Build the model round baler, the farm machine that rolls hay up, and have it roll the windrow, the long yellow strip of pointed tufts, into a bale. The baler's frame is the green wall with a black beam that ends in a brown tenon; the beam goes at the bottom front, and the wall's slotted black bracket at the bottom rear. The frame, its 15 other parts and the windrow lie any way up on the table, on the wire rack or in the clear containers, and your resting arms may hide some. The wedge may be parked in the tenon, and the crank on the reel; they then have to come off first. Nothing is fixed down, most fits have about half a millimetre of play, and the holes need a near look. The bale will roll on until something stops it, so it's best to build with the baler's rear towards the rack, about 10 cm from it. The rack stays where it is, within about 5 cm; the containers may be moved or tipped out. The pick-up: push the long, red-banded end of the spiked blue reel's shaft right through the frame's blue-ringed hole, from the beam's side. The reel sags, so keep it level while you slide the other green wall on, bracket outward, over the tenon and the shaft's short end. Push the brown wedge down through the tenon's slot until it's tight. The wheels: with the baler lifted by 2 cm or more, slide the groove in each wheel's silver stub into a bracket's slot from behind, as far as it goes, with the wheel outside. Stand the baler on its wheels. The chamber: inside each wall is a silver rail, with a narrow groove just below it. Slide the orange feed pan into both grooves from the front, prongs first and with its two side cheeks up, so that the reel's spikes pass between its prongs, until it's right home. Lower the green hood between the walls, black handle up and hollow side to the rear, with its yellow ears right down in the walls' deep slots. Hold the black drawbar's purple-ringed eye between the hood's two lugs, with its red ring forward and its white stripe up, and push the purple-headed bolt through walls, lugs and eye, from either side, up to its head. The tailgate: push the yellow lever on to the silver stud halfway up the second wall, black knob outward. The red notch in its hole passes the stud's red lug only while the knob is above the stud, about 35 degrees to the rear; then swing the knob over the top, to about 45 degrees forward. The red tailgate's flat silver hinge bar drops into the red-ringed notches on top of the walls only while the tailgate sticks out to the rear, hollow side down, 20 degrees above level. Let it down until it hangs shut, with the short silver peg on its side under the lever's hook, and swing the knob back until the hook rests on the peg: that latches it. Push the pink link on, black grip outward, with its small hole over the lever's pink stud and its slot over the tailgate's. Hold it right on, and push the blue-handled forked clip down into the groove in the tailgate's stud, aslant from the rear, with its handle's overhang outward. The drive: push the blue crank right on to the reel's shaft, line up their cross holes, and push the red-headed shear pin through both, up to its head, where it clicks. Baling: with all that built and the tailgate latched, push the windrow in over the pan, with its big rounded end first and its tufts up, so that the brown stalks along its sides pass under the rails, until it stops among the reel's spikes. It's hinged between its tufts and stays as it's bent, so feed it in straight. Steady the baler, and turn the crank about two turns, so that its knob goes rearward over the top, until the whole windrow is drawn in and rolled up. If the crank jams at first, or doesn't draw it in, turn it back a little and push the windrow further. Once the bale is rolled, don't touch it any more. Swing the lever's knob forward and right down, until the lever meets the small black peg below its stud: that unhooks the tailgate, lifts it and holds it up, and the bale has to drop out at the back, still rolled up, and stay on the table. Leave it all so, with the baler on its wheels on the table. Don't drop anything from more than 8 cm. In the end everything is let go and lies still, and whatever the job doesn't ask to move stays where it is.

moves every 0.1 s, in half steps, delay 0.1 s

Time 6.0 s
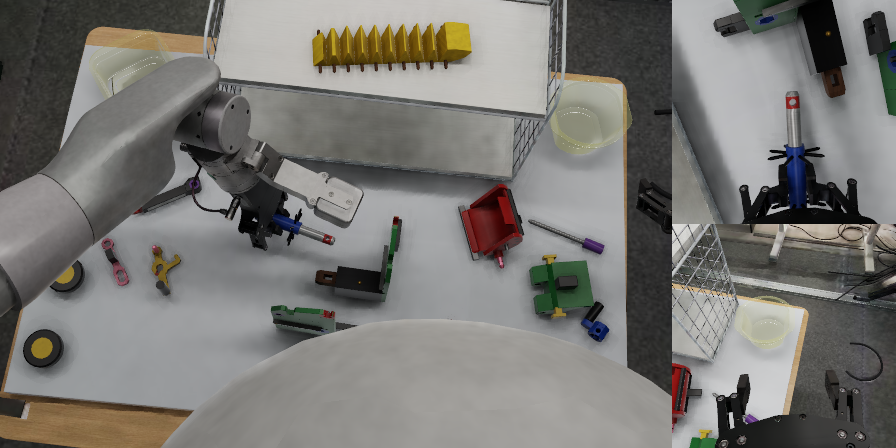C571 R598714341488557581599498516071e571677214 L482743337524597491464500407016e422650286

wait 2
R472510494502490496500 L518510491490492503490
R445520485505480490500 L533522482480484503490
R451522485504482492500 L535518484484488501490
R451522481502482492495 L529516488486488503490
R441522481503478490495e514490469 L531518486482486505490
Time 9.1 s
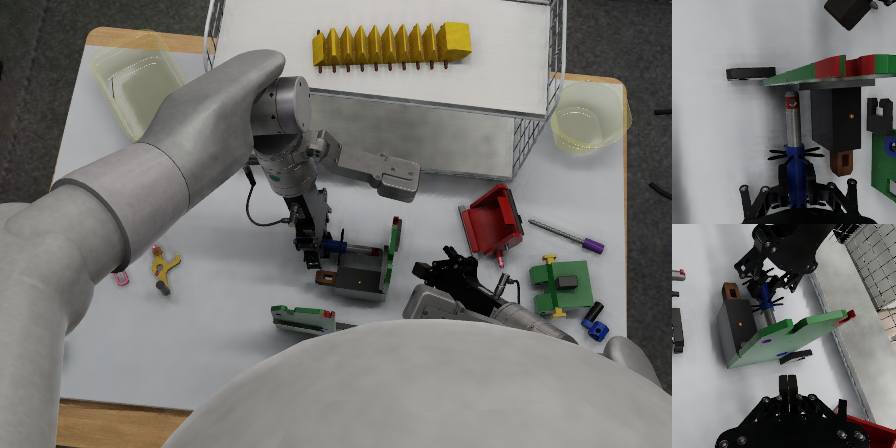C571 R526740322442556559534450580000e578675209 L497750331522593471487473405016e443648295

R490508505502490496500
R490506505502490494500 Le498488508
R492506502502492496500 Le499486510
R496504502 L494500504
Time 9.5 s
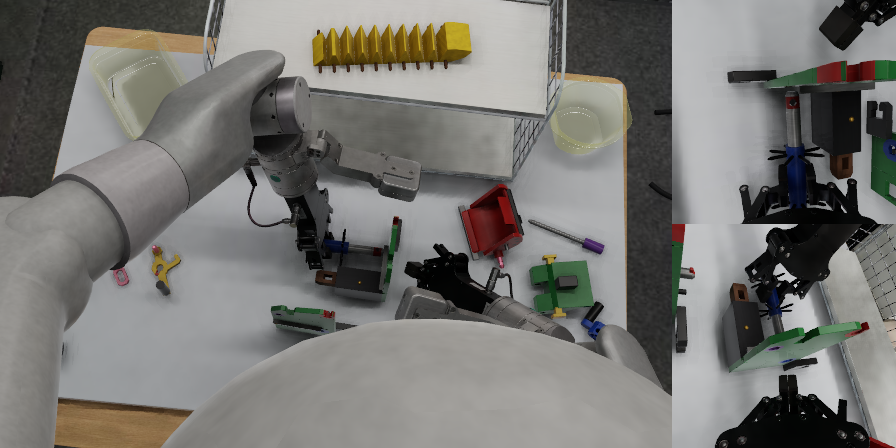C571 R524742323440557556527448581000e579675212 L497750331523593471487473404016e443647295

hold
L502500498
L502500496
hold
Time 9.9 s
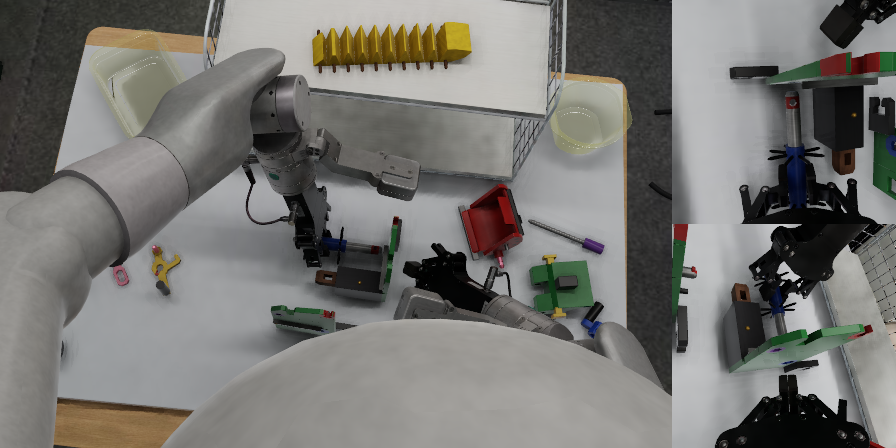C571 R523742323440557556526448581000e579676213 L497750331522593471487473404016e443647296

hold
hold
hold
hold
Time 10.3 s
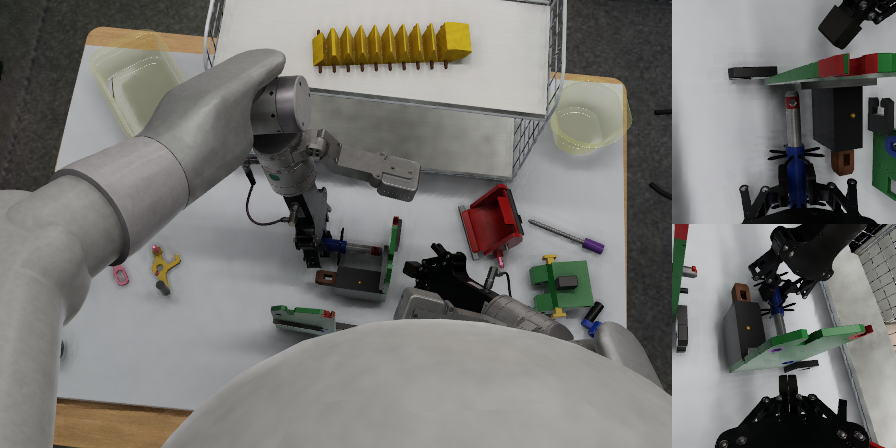C571 R523742323440557556526448581000e579676213 L497750331522593471487473404016e443647296

R494506506
R489512513502498498500
R485510515
R485506515
R489504511
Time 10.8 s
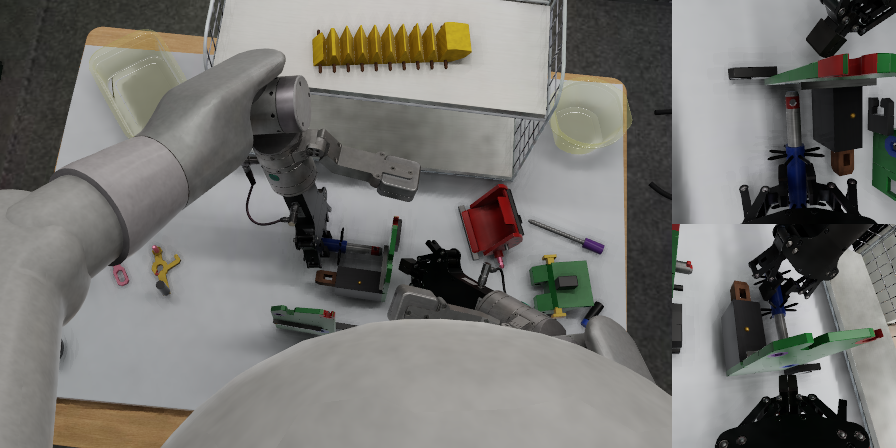C571 R522745325440558556524447581000e578676215 L497750331522593471487474404016e443647296

R488504509
R492502504 L504500500
R494500502 L510498499
L514498499
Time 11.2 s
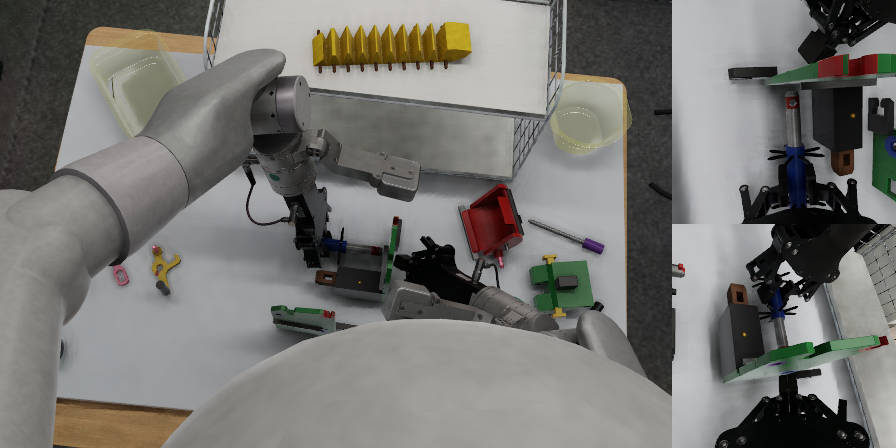C571 R521745326440558556524447581000e577677217 L497750331522593471487473404016e443646296

L514500499
L512500499e506490508
L512500497e506490508
hold
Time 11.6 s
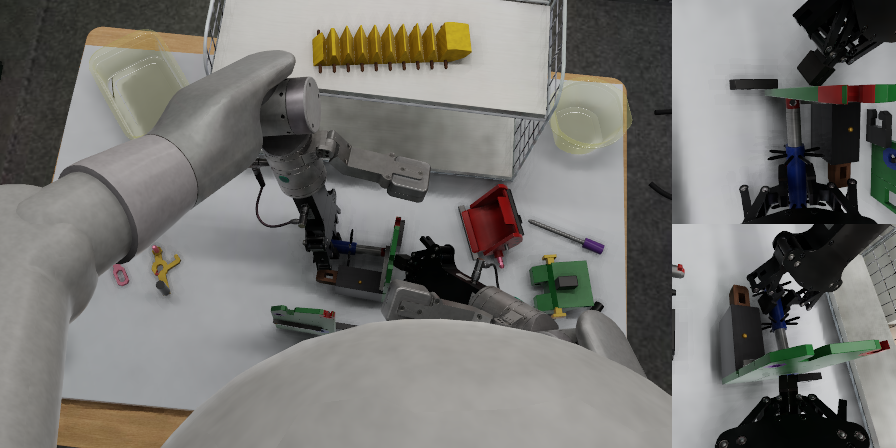C571 R521745326440557556524447581000e577677217 L500750331523593471487473404016e445646297

hold
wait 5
L506500502500504498490
L514500503500508500490
L520500501500506500490
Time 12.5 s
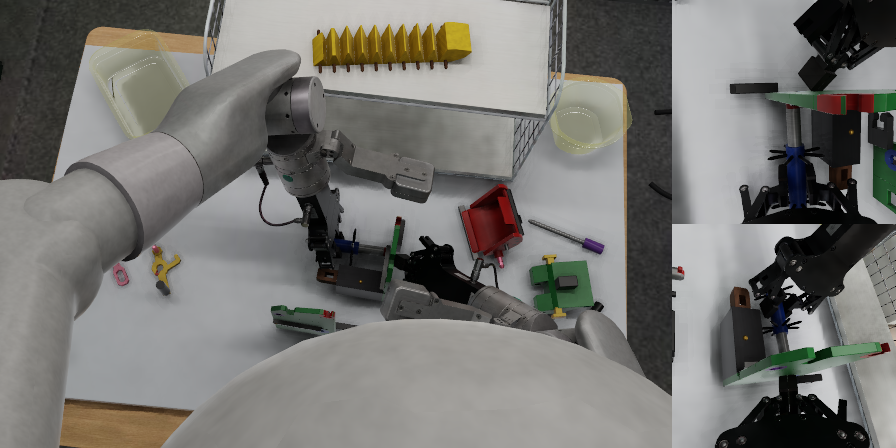C571 R520745327440557556525447581000e577677217 L501750331522593471485474405016e446645297

L524500497
L524502495
L526502495
L518500495
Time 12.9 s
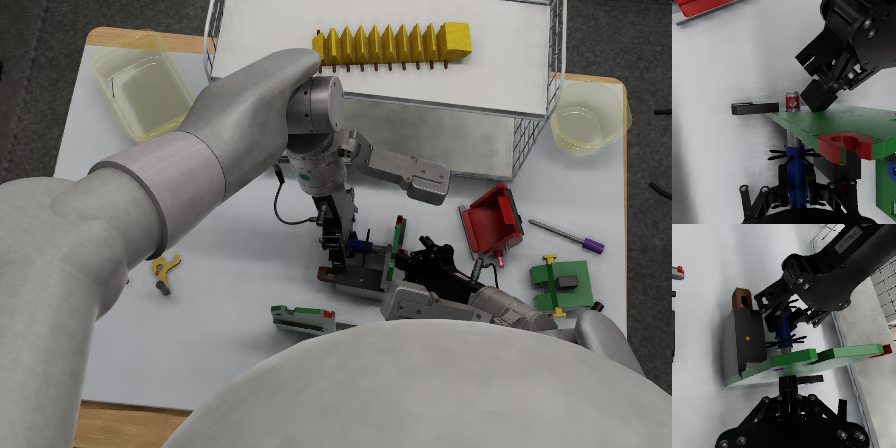C571 R520745327440557556525447581000e577677217 L506750331522593471484474405016e451646297

L514500495
L512502495
L516502495
L512502495
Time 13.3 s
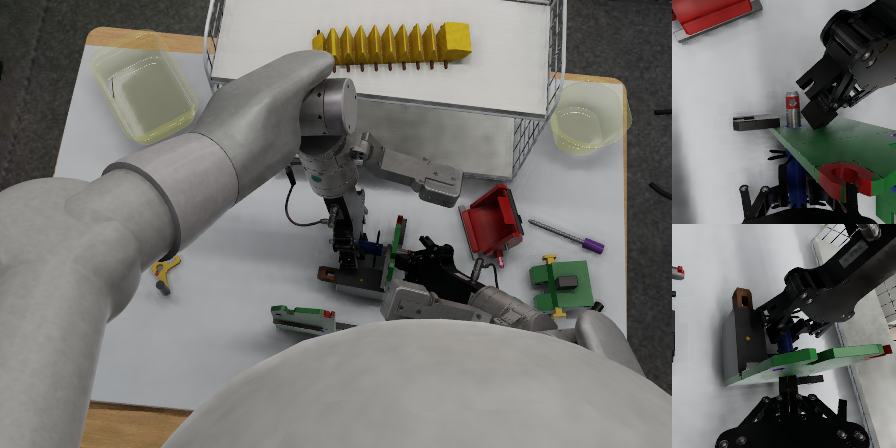C571 R520745327440557556525447581000e577677217 L508750330522593471483474405016e453646297

L512500495
L510500495
L510500497
L506502498e508494504
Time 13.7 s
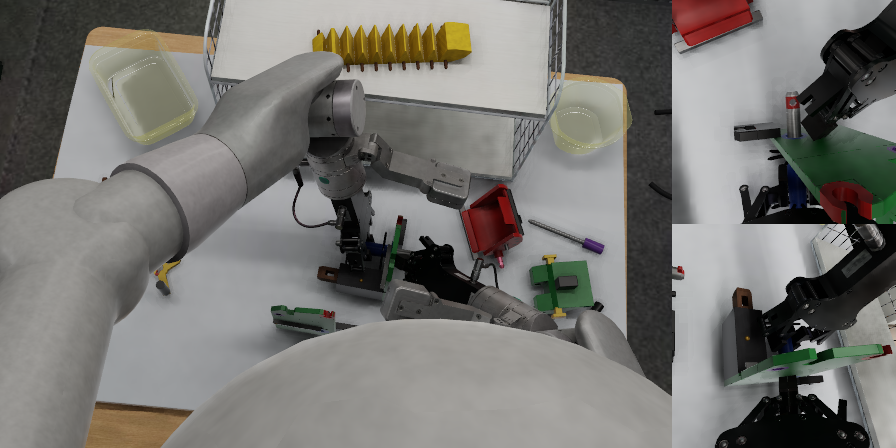C571 R520745327440557556525447581000e577677217 L510750330521593471483474405016e455646297

hold
hold
hold
hold
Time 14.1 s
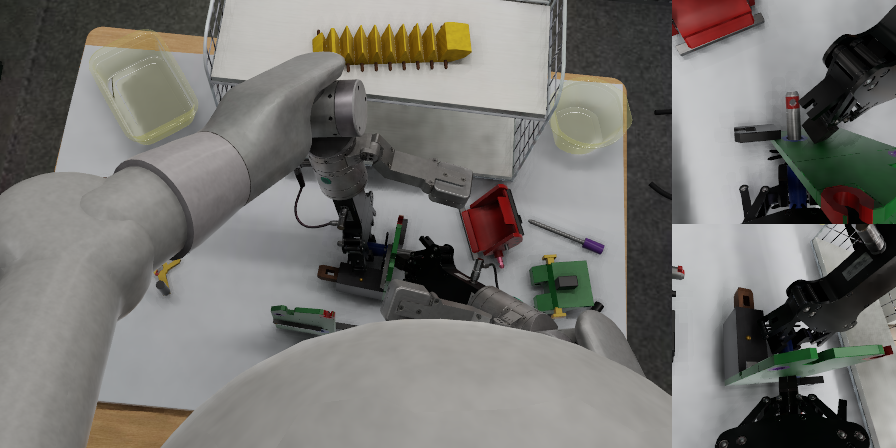C571 R520745326440557556525447581000e577677217 L511750330522593471484474405016e456645298

hold
hold
L500500500500500500514
L498500502500500500508
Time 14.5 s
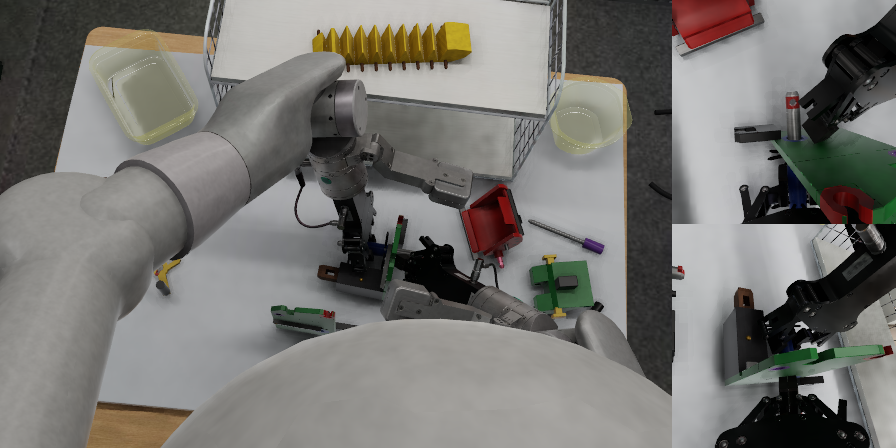C571 R520745326440557556525447581000e577677217 L511750330522593471484474405016e456645298

R506494496 L496490504500500500505
R510490491 L492482508
R517488485 L491474511
R523488481 L491470513
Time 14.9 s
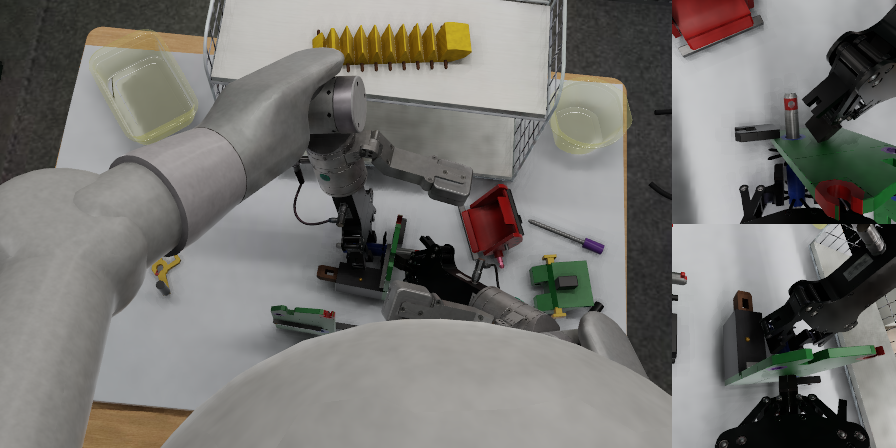C571 R521743326439557556525447581000e578676216 L511748330522593471483474405023e454644298

R533494486 L491464515
R540500492 L489458517
R550504493 L480466501498498496500
R556504493 L471478486495498490500
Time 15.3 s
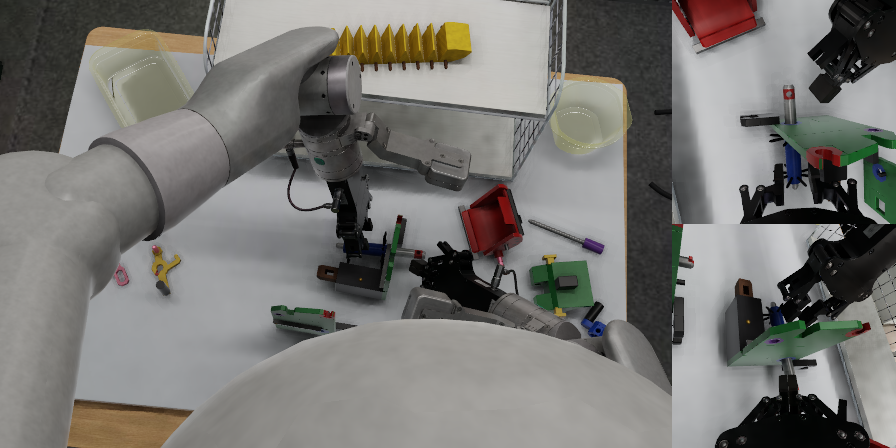C571 R526742324439557556525447581000e581675213 L509741332522593470483473405023e448641300

R552504493 L454480471495496486500
R544506493 L448474463497496484500
R528506494 L456480472497496488500e423482488
R516506497 L458480472499496490493e427480484
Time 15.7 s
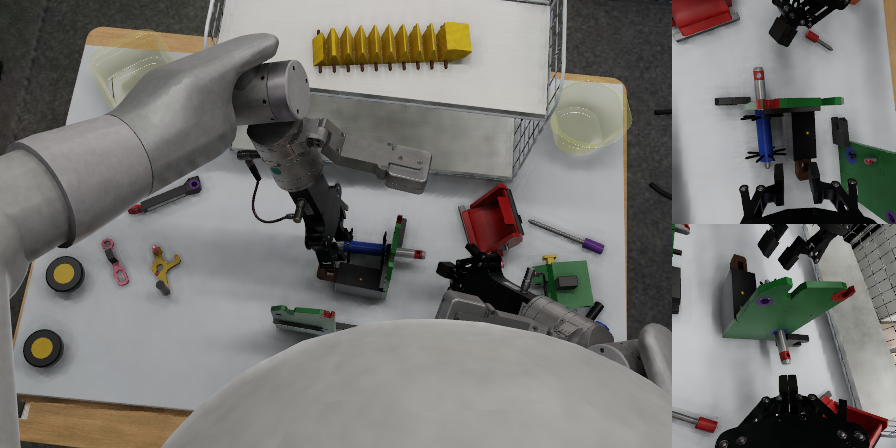C571 R534742323439557556525447581000e584674212 L501736326532589468483472405023e432639298

R508504498 L450474469503496490493
R506502498 L448474471501494490500
R506502498 L452474467503496490500
R506502498 L450472463507496488500
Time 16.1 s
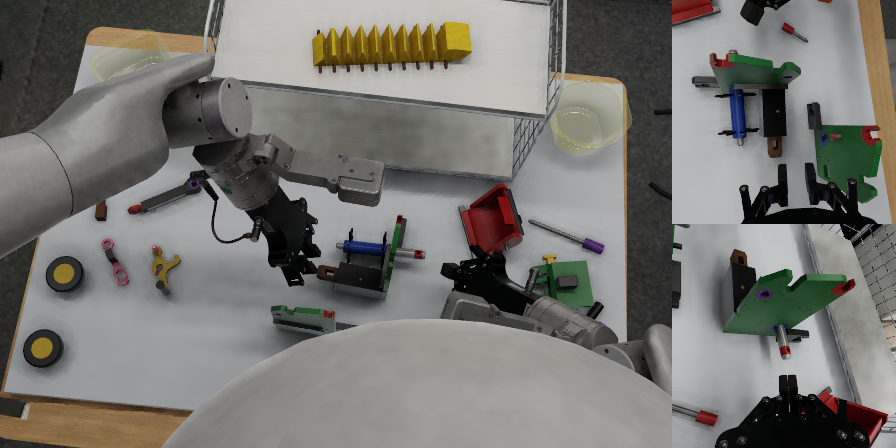C571 R535742323440557556525447581000e585674212 L492732320540587470483475405017e416635293

R504502500 L450476465507496490500
L458482468510496493500
L466486472512496495500
L468490474510496495500
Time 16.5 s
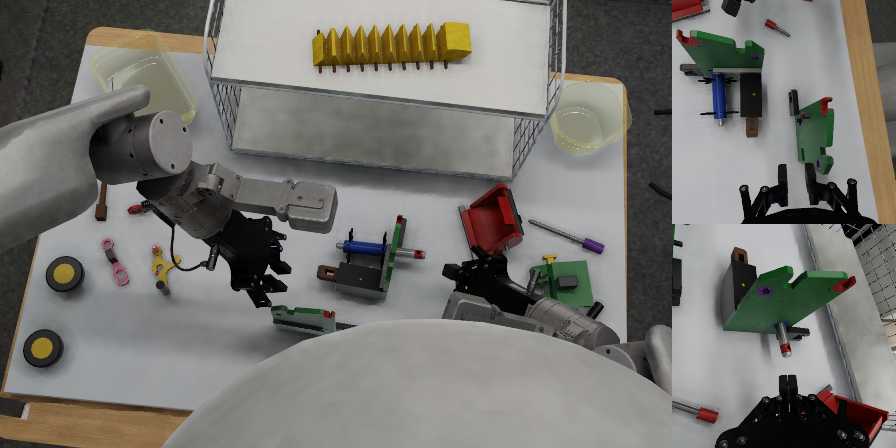C571 R536742323440557556525447581000e585674212 L484727314546586477484483403017e403631284

L475492479508498496500
L479492483506498498500
L485494489
L492502492506500500500
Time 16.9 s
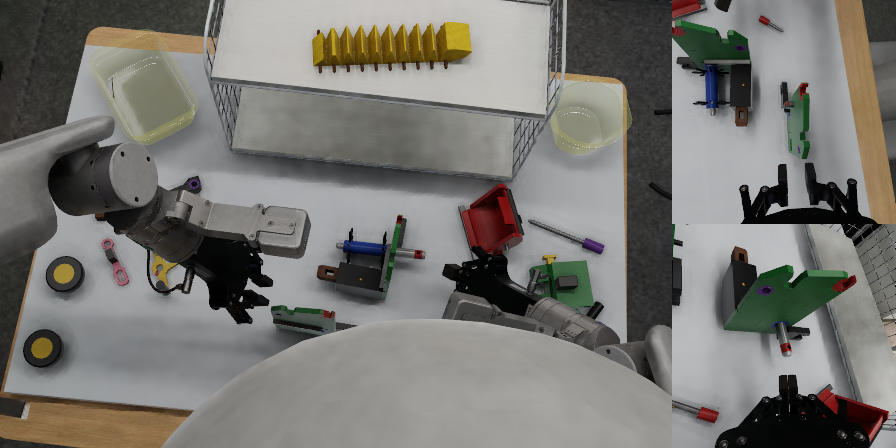C571 R536742322440557556525447581000e585674212 L479726310549585482486488402017e396628277

L496508494510500499500
L495510488510500499500
L495512488510500499500
L495512488510502499500
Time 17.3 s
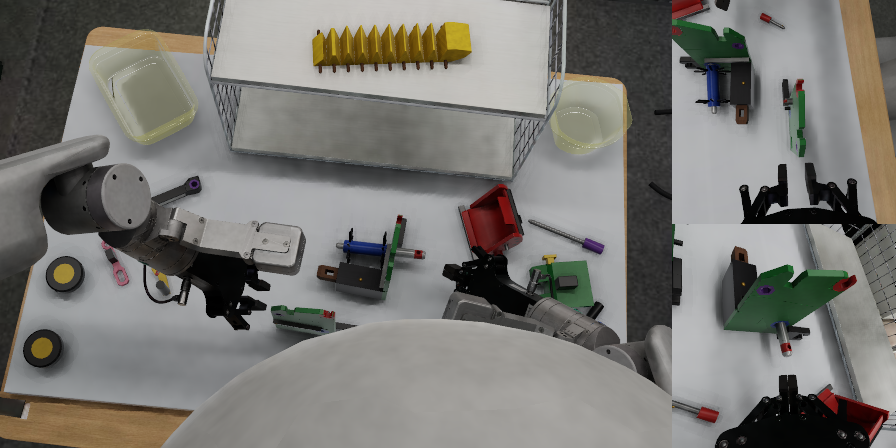C571 R536742322440557556525447581000e585674212 L479727309550586488486495401017e394628274

L495510488510502499500
L498506492
L498502496
hold
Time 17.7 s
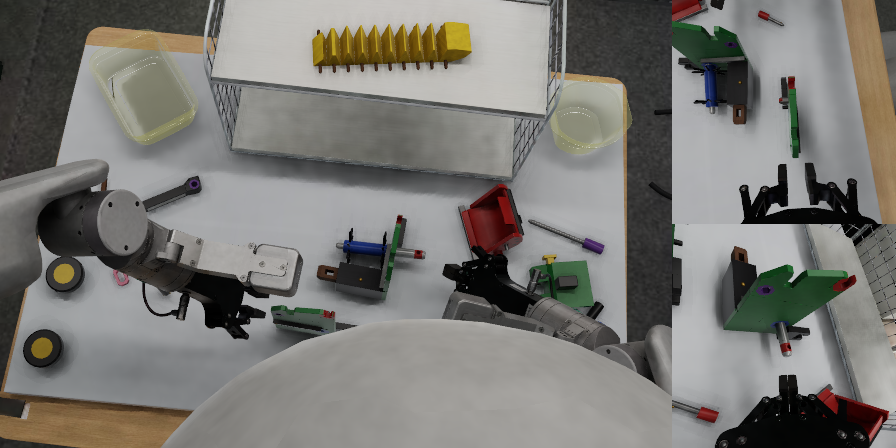C571 R536742323440557556525447581000e585674212 L479728307550586492485500401017e393628273

hold
L504512500
L512524497
L516534495
L518538495
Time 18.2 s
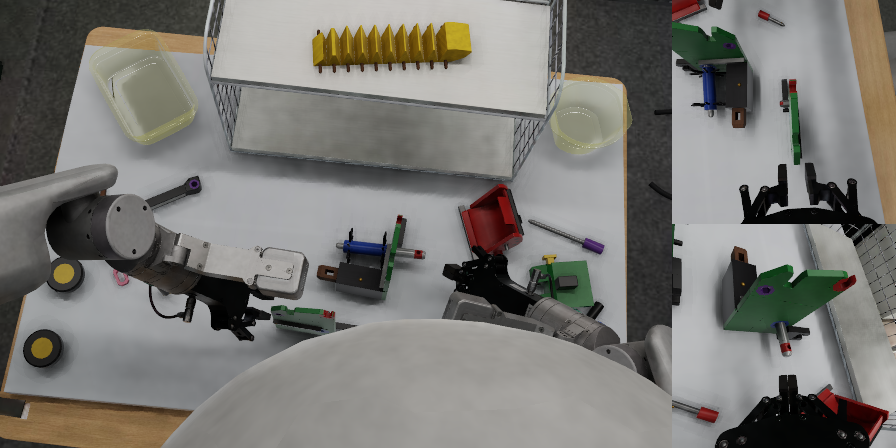C571 R536742323440557556525447581000e585674212 L480731307550586493485501401017e394630274

L518536495
L516534495
L512530497
L510524497
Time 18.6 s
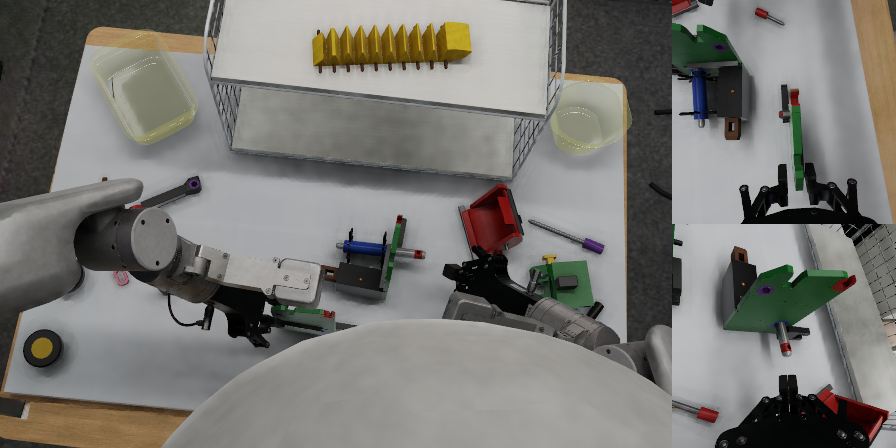C571 R536742323440557556525447581000e585674212 L484738306550586493485500401017e398634276

L506514498500500500484
L500506500500500500484
L498502500500500502492
hold
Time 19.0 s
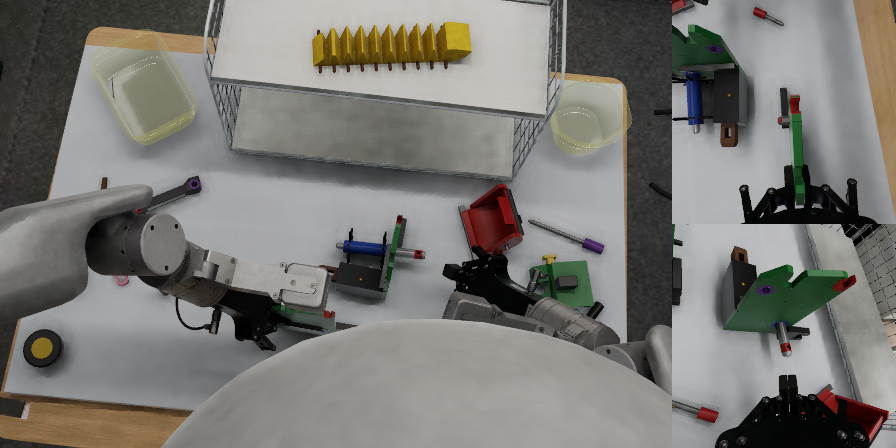C571 R536742323440557556525447581000e585674212 L485740306550586492485500401006e399635277

L496502500
L496502500
L496494500
L498484500
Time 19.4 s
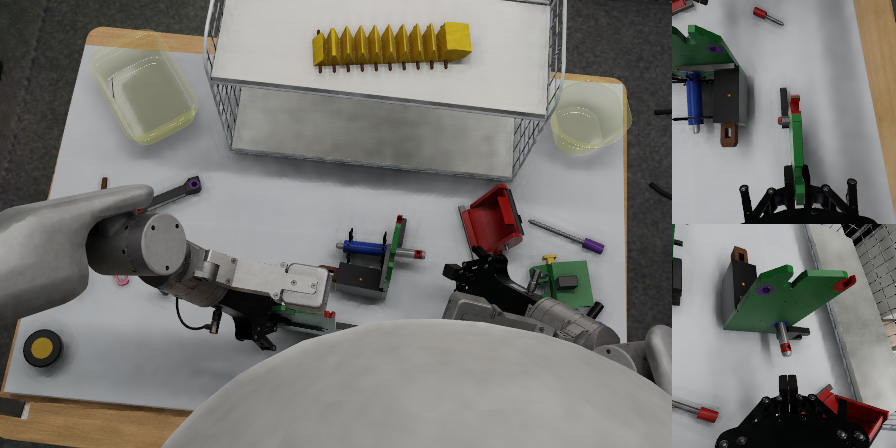C571 R536742323440557556525447581000e585674212 L485740306550586493485500401006e399635276

L498460500
L502440502
L502456506
L502482506e494500492
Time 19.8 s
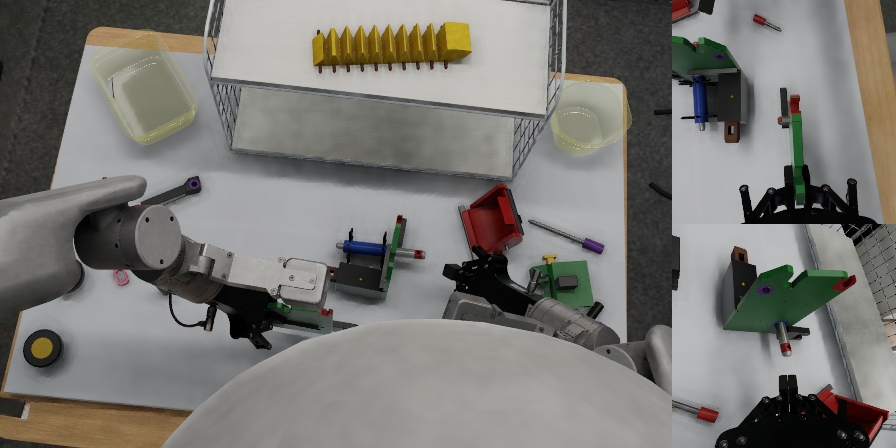C571 R536742323440557556525447581000e585674212 L485733305549587492484500401006e397632276

L502496500e498506492
hold
hold
hold
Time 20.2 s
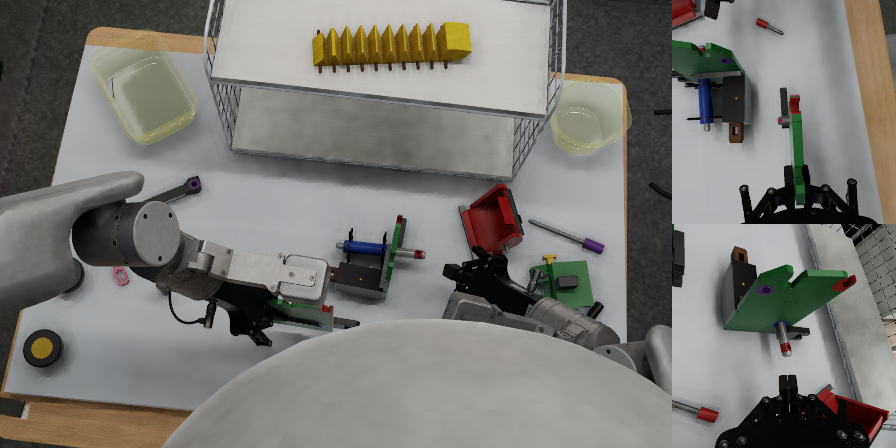C571 R536742323440557556525447581000e585674212 L485732306549587493485500401006e396632274

hold
R488504505506492506514 L502478508500486498496
R478510507515482511508 L505458514500470500496
R477512511517480511520 L503456518500464500496
R477514515515480511514 L505460516500466500496
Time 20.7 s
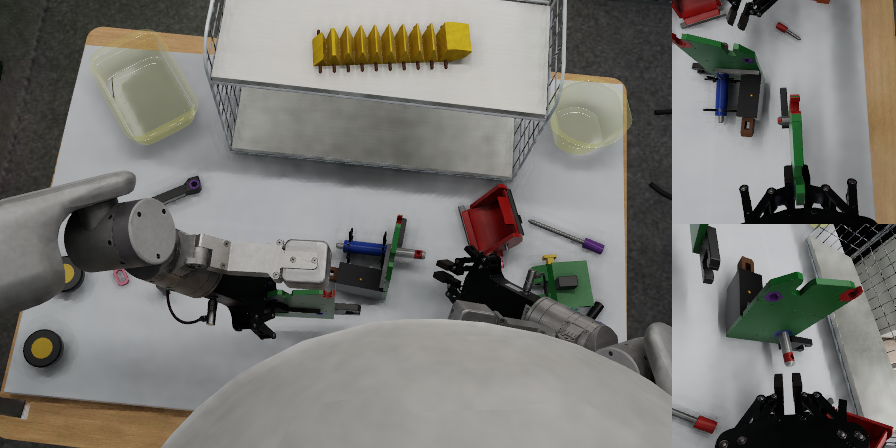C571 R533744323432550554521443579009e585674216 L485727308550587499499500400006e394631272

R471512518517480513510 L501466518500466500496
R467512522517480513500 L503470518502466498496
R479506515508488508500 L499478520502466500496
R491498511 L499484518500466500496
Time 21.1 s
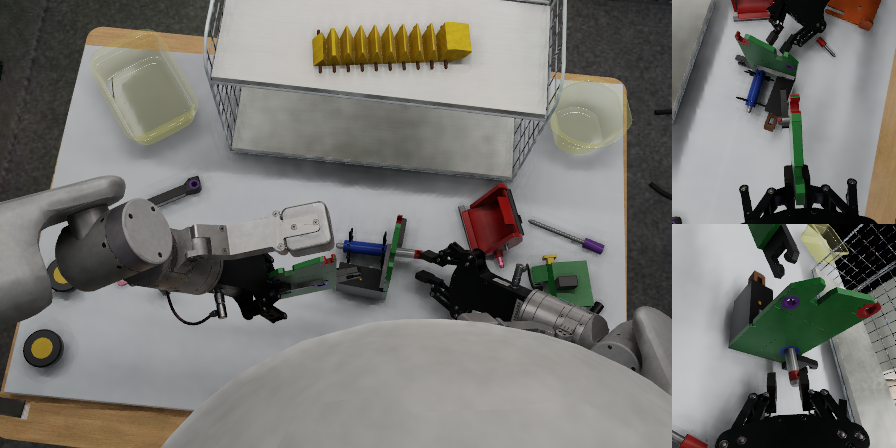C571 R528746325422539549515436575020e584675227 L486720312549586513524500403006e391630268

R494498502 L501488518500466500496
R494500498 L499492518500464500496
R494500498 L501498518500466500496e505532484
R494498498 L503504516500466500496e509538485
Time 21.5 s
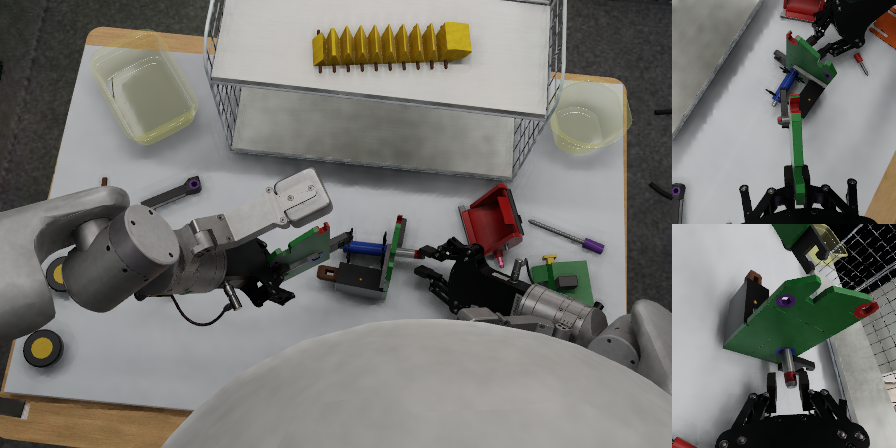C571 R528746326421539548515436575020e584675229 L485717317543587525549501413006e391633266

R496498498 L507510514498466498496
L507514514500466498496
L507520516500466500496
L507526512498464500496
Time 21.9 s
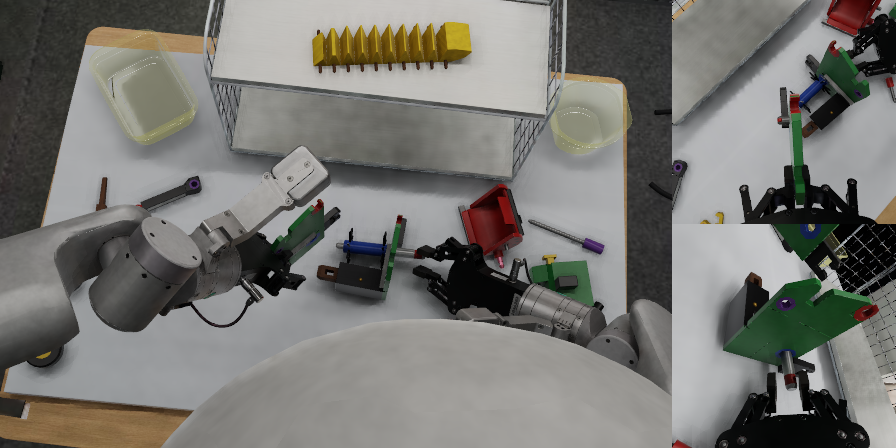C571 R528746326421538548515436575020e584675229 L485719320536587535569501428006e394640264

L511530511500464498496
L511534509500466498496
L512540507498466498496
L514544507500464500496e547562481
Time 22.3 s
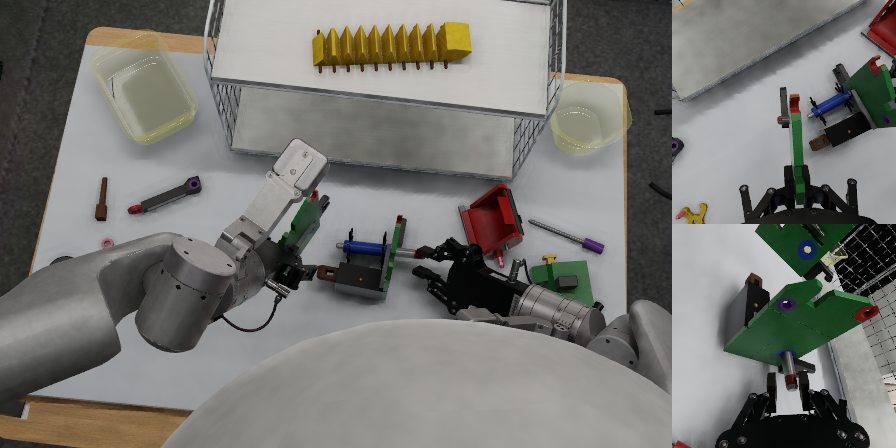C571 R528746326421538548515436575020e584675229 L487725323526586543585500448006e400649263

L516544501500468500496e549560479
L518540495498474498496
L512534499498478498496
L508522500500486500496
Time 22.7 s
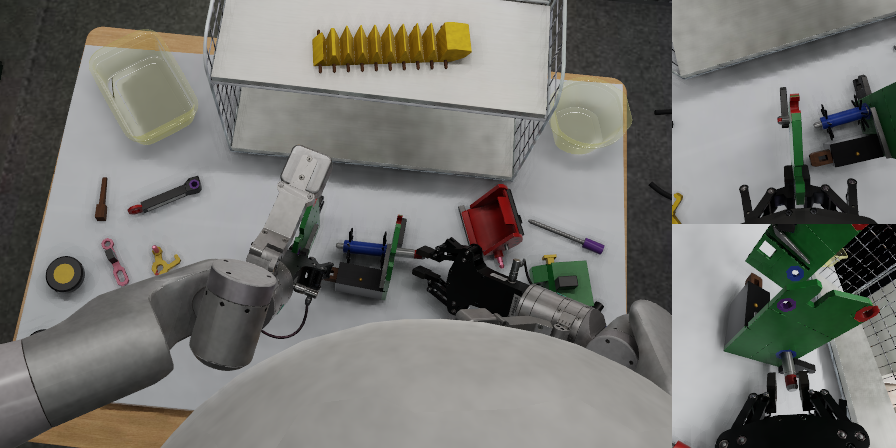C571 R528746326421538548515436575020e584675229 L490733324517586548594500467006e408659260

L506518498500490500496
L506516498500490500496
L504516498500492500496
L504514498500492500496
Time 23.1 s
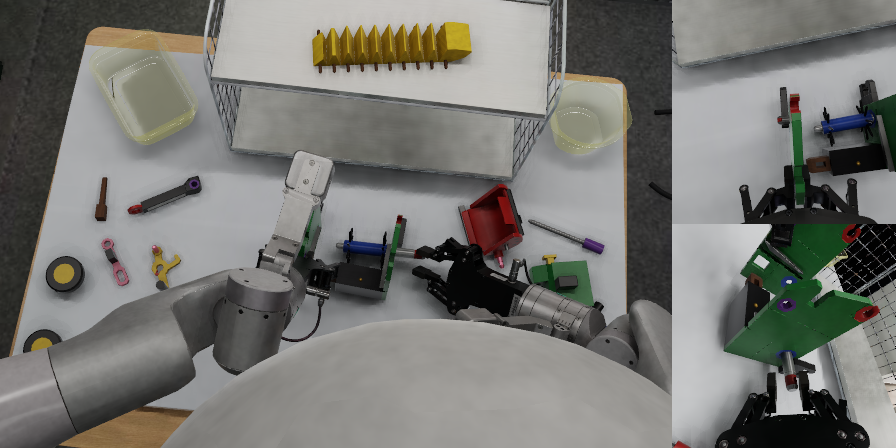C571 R528746326421538548515436575020e584675229 L491736324514586549597499474006e412663259

L502514498500492500496
L506514498500492500496
L504514500500492502496
L502510498
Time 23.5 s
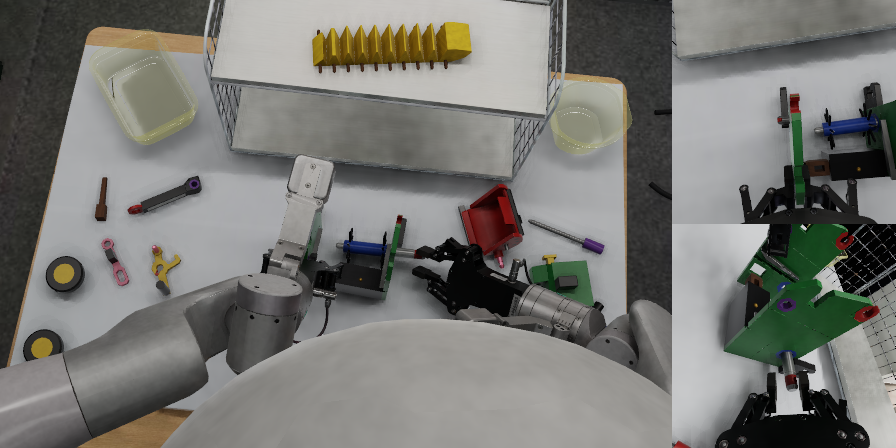C571 R528746326421538548515436575020e584675229 L492739324511586550598499480006e414664258

L500506498
hold
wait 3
R488504507500502498500
R481508511500504496500
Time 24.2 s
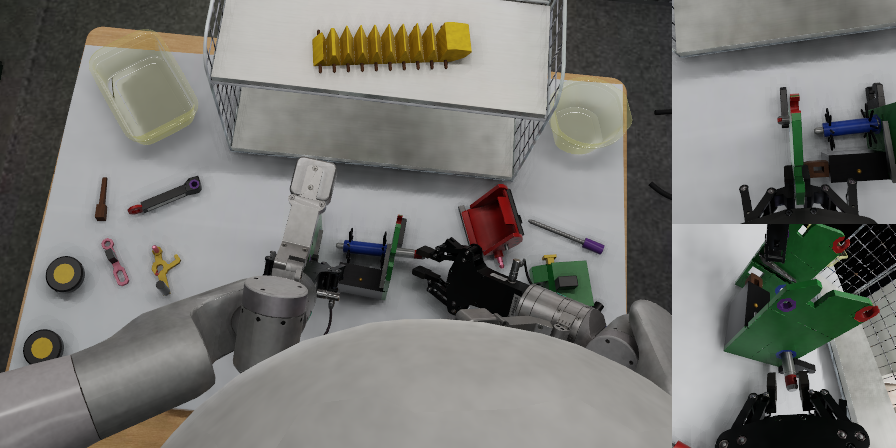C571 R527746326421538548515436575020e583675229 L492740324510586550598500481006e416665258

R480506509
R486504509
R488506509
R489508511
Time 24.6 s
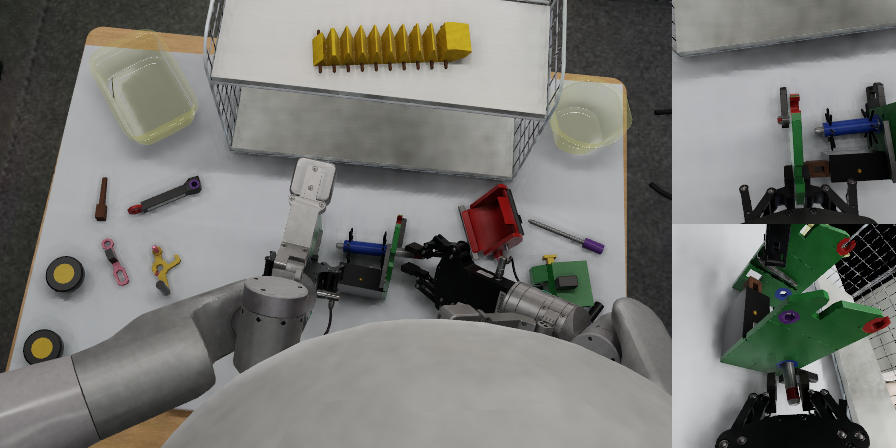C571 R524747328422539549515436575020e581676230 L492740324510586550598500481006e416665258

R488508509
R492506508
R494504506
R494504506
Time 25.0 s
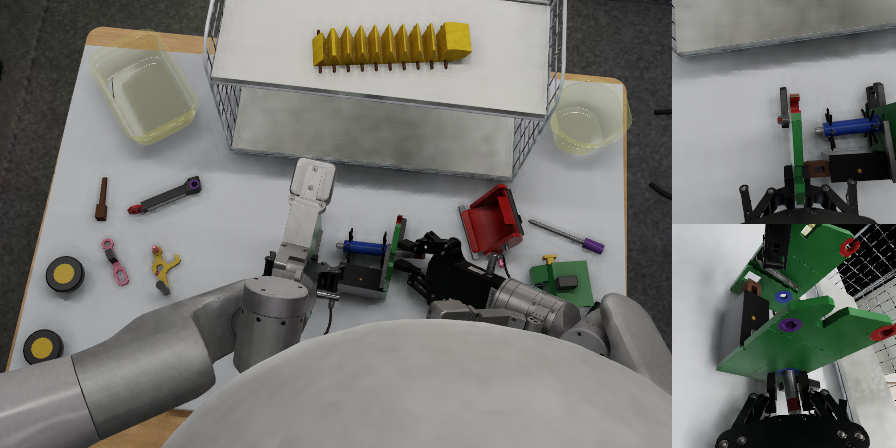C571 R522748329422539549515436575020e580676232 L492740324510586550598500481006e416665258

R496504504500500498479
R500502504500500498479
R502502502500500498488
R502502502500500498490
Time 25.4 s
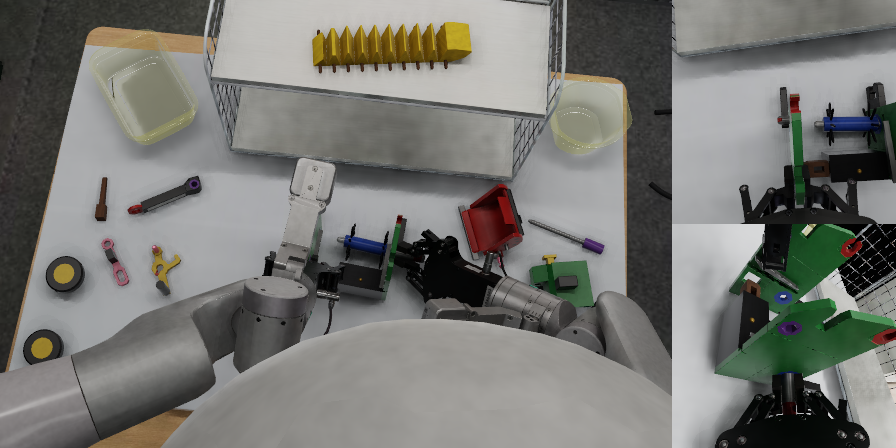C571 R521749330423539549515435575011e579676232 L492740324510586550598500481006e416665258

R502502502500502498490
R502502502500502500490
R502502500500498502490
R500502500500496504490
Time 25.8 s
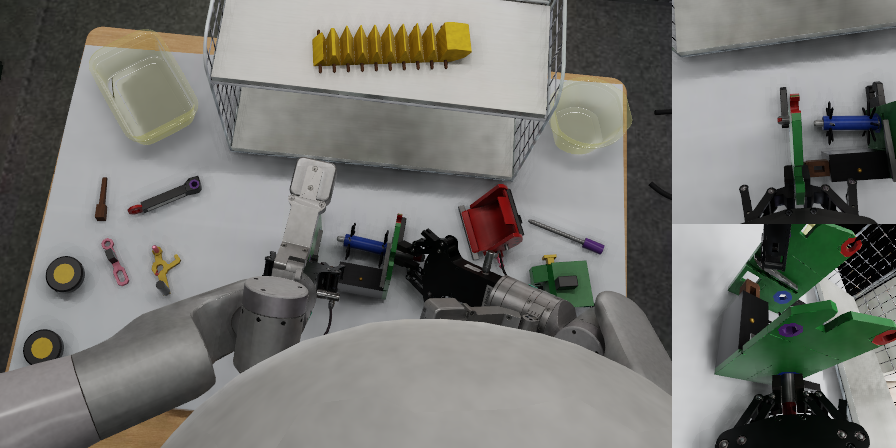C571 R521749330423539550515435575011e579676232 L492740324510586550598500481006e416665258

hold
hold
hold
hold
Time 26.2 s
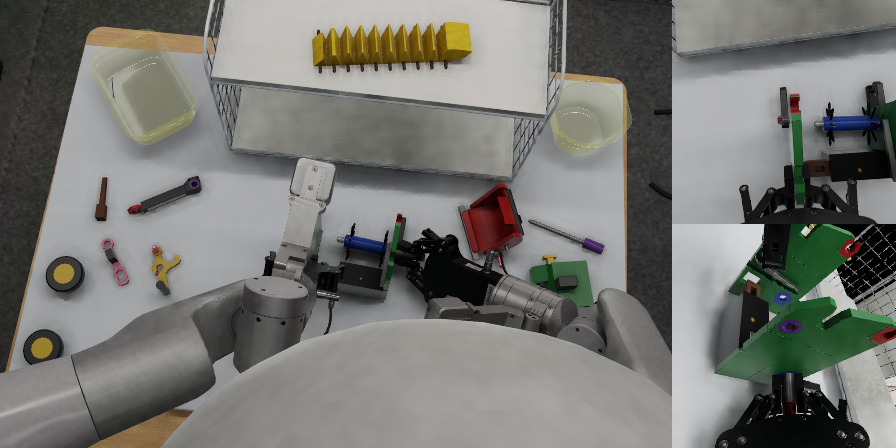C571 R521749330421538549515435575011e579676234 L492740324510586550598500481006e416665258

R500500500500498504490 L504500500
R500500500500494504490 L508500498
R500500500500494504490 L510500497
R500500502502494506490 L510500497
L510500497
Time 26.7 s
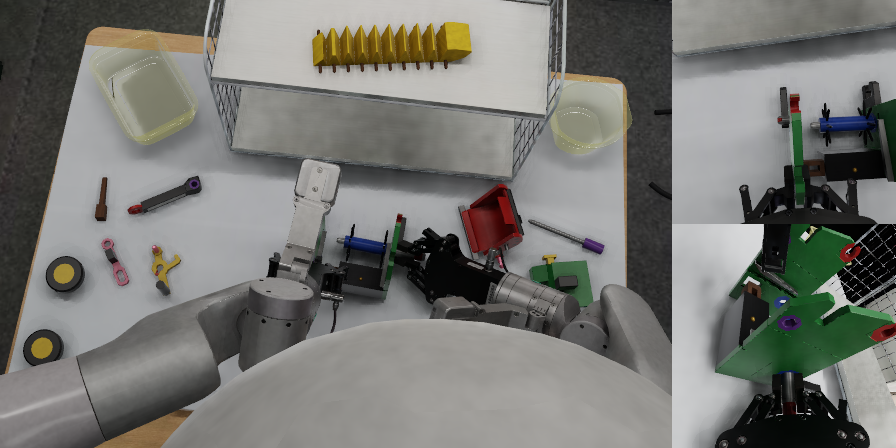C571 R521749330419536546514435575011e579676237 L493740323510586550598500481006e417666258

L510500497
L510500499
L510500499
L508498498
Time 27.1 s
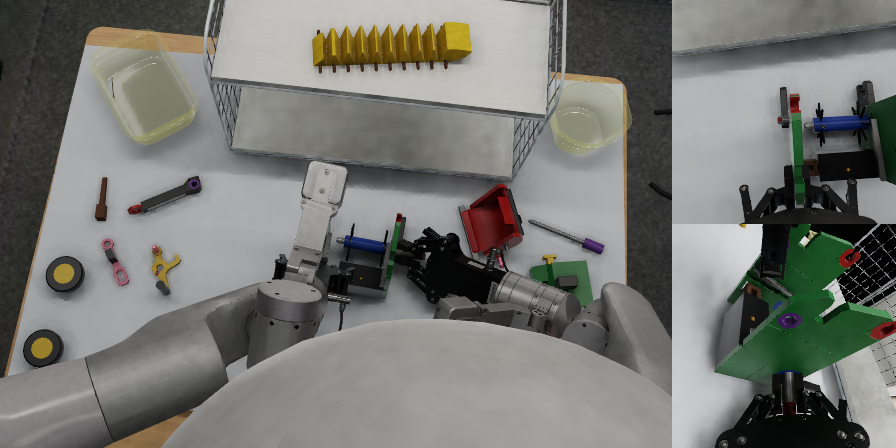C571 R521749330418535546514435575011e579675239 L495740323509586550598500481006e418667258

L506498498e506506492
L504500500e504504492
hold
hold
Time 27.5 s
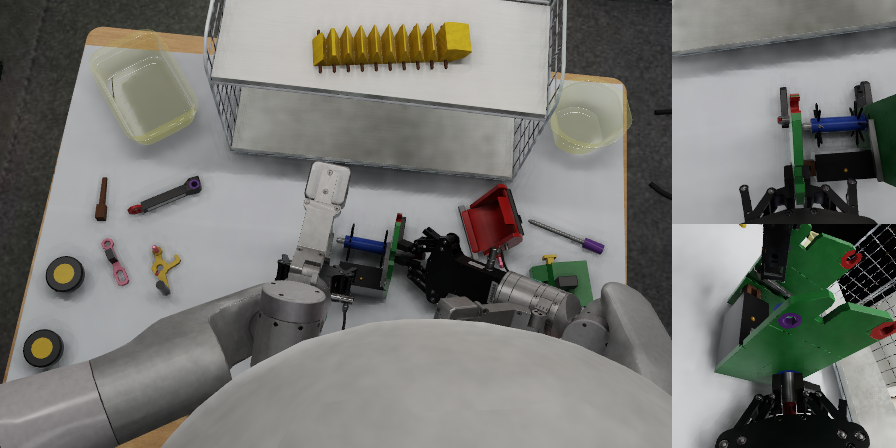C571 R521749330418534546514435575011e579675239 L496740323509586550598500481006e419668257

L508500498
L512500497
L510500499
L508500500
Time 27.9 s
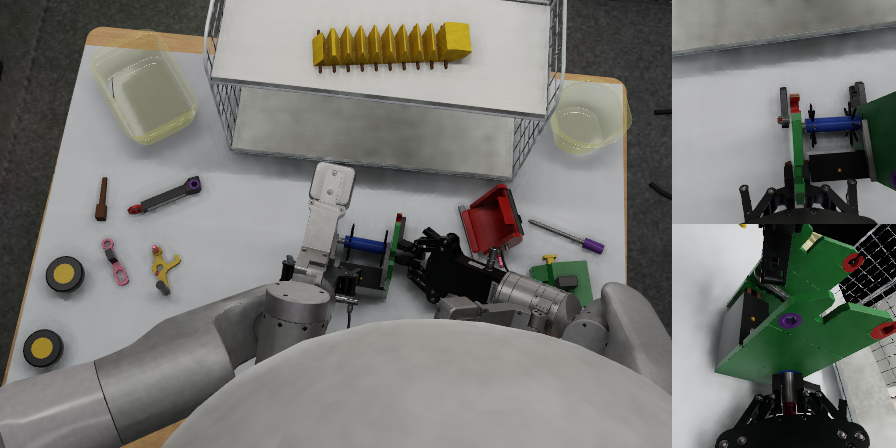C571 R521749330418534546514435575011e579675239 L497740322510586550598500481006e420668258

L510500499
L512500497
L510500497
L510500497e509508489
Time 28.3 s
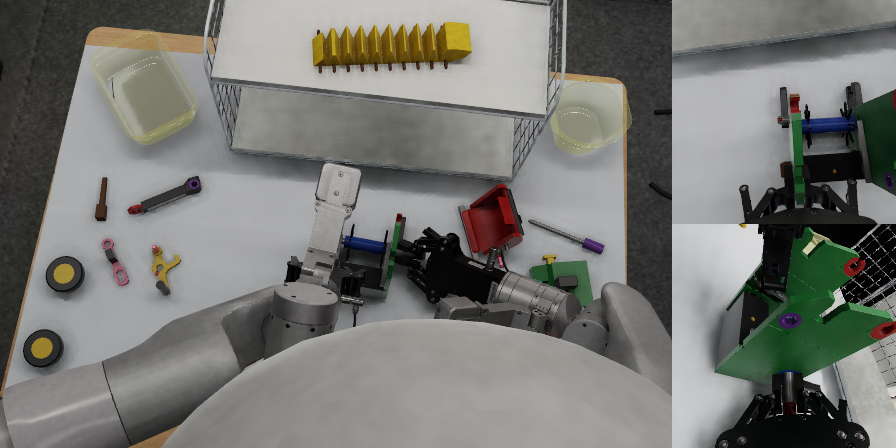C571 R521749330418534546514435575011e579675239 L499740322509586550598500481006e421669258

L508500498e507506490
hold
hold
hold
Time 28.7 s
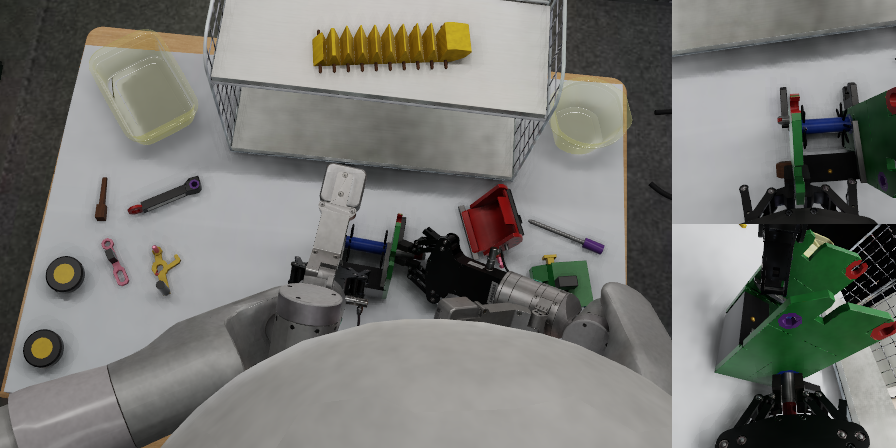C571 R521749330418534546514435575011e579675239 L500740322510586550598500481006e423670257

R500500500500500500514
hold
hold
R500500500500500500493
R500500500500500500491
